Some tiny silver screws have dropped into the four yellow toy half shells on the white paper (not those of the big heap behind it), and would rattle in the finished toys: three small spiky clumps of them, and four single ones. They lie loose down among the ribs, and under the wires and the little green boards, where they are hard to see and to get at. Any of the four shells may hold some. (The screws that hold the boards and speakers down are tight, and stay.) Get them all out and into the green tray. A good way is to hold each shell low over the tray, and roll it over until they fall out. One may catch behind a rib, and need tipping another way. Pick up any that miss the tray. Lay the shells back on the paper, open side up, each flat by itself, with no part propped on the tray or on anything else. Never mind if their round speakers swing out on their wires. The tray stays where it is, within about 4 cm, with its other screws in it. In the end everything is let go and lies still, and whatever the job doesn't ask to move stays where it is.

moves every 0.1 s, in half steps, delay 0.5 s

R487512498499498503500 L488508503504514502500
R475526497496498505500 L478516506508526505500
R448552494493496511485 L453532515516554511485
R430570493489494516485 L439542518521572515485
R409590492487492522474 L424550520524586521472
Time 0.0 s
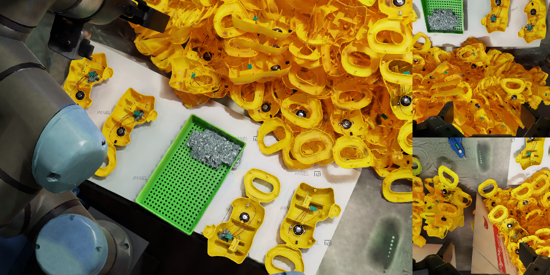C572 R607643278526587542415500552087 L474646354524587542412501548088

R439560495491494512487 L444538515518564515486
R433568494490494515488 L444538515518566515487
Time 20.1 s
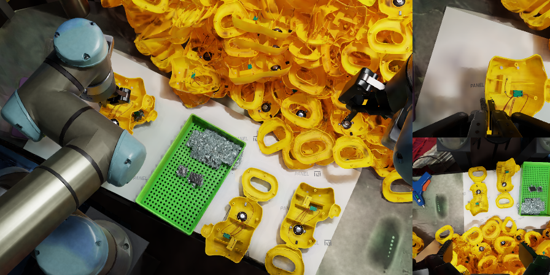C572 R561644300499600500414500551087 L441720347493599511599509486004

L470586535495504480497
L487572517497502488497
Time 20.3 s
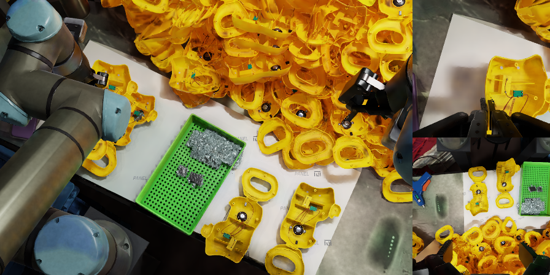C572 R561644300499600500414500551087 L432722356506600508599496483004

L500548500
L500534500
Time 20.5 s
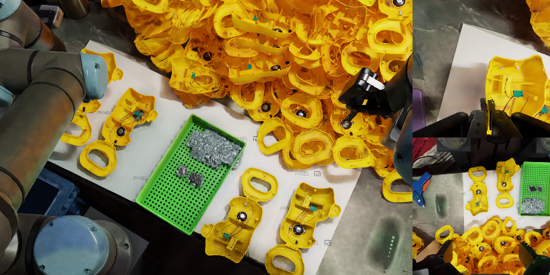C572 R561644300499600500414500551087 L423726364518598506597483481004

L502514499499500498517
L502508499499500498517
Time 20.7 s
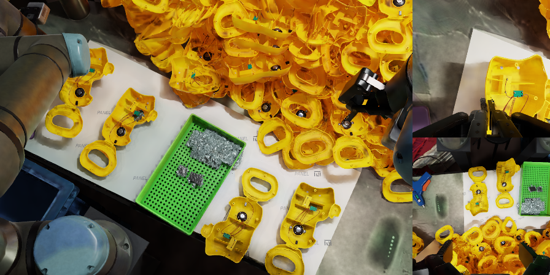C572 R561644300499600500414500551087 L418734370528596503594473480004

L502500499500500500517
hold
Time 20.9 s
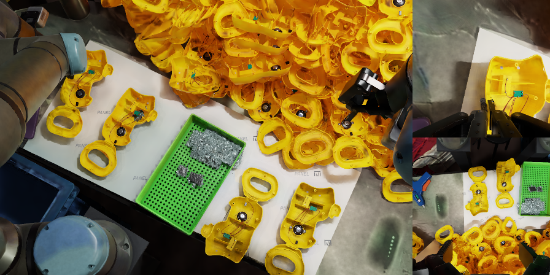C572 R561644300499600500414500551087 L418740371531595502593470480004

hold
hold
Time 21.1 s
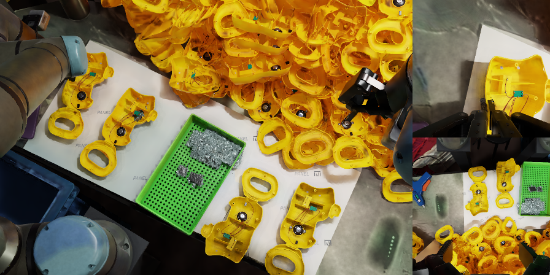C572 R561644300499600500414500551087 L418742371531595502593470480004

L496488500
L493478500
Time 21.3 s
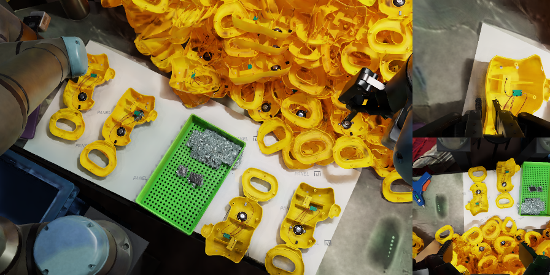C572 R561644300499600500414500551087 L418743371532595502593469480018

L483448499500504500500
L478430499500506500500
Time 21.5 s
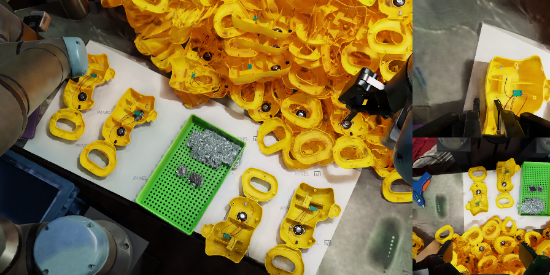C572 R561644300499600500414500551087 L418743371532595502593469480021

L504416476499514498500
L535420453499518498500
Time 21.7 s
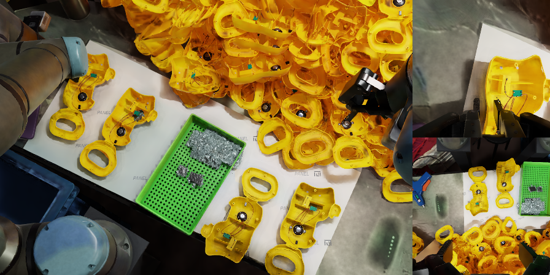C572 R561644300499600500414500551087 L418743371532595502593469480021

L575446431500524496500
L594474424499524498500
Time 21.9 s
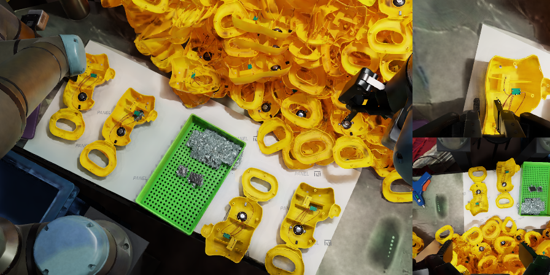C572 R561644300499600500414500551087 L417740371532595502593469480021

L597496428499522498500
L584496438499518498500
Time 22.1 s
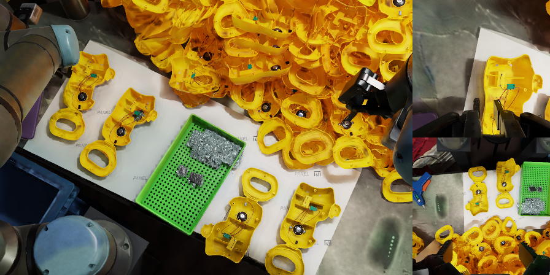C572 R561644300499600500414500551087 L415733370532595500592469478021

L558500453499514498500
L545498466499510498500
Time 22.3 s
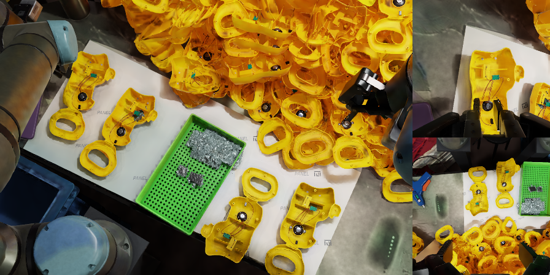C572 R561644300499600500414500551087 L419726365533595498591468472021

L520500483
L509500495
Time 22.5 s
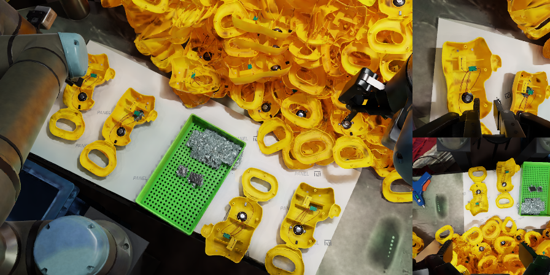C572 R561644300499600500414500551087 L428725358533594495588467465021

hold
hold
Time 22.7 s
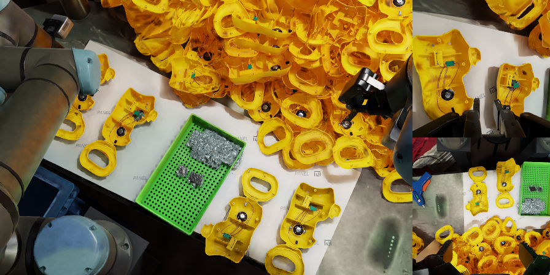C572 R561644300499600500414500551087 L435724353533594493586467461021

hold
hold
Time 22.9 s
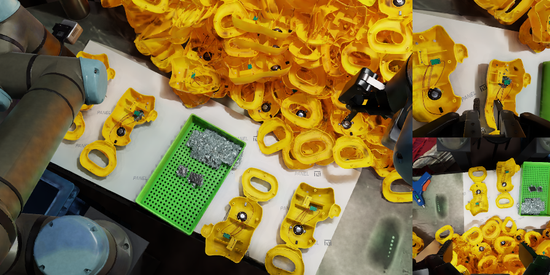C572 R561644300499600500414500551087 L439724350533594492584466458021

L506514499
L513528499
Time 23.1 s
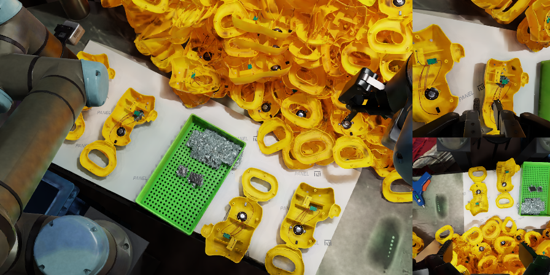C572 R561644300499600500414500551087 L439724350534594492584466458021

L525556494
L532572495
L531578493
L525568494
L516548495
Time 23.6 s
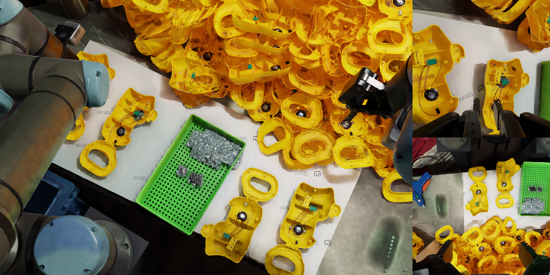C572 R561644300499600500414500551087 L440726350534594492584466458021

L511532496
L505514497500500500480
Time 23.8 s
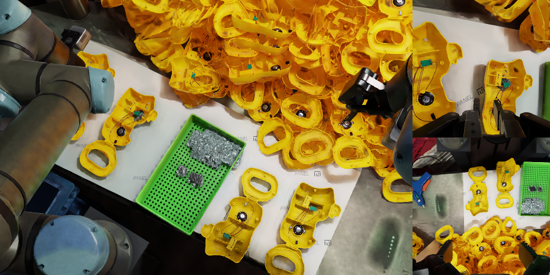C572 R561644300499600500414500551087 L442731349534594492584466458021

L503506498500500500480
L500500500500500500481
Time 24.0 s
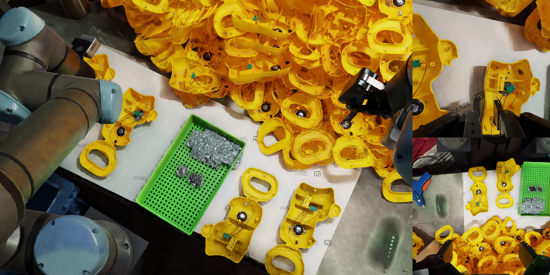C572 R561644300499600500414500551087 L445738349534594492584466458021

hold
hold
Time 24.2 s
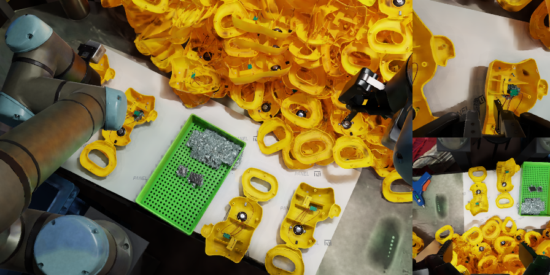C572 R561644300499600500414500551087 L446742349534594492584466458021

hold
hold
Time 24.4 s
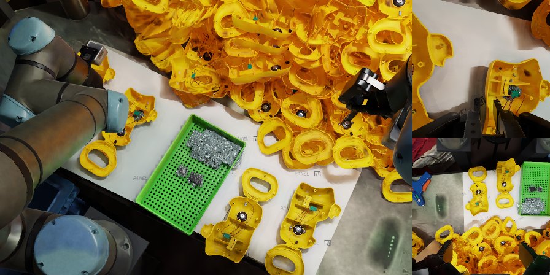C572 R561644300499600500414500551087 L447743348534594492584466458012

hold
L500484500
